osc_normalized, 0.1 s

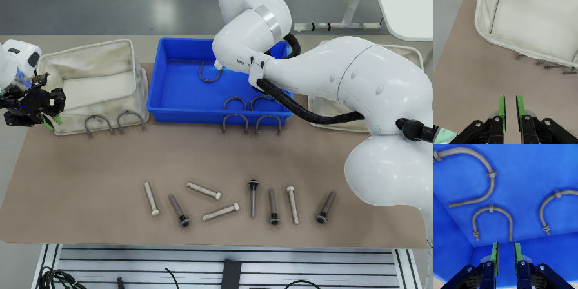R 636 -119 62, -8 -29 -95, 97 -25 -1, 24. L 438 412 188, 20 1 -98, 48 -87 9, 17. Camera -1 0 853, 49 3 -87, 2 -100 -2

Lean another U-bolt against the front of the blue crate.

[0.012, 0.004, -0.013, 0.000, 0.000, 0.000, 0.42, 0.000, 0.000, 0.000, 0.000, 0.000, 0.000, 0.60]
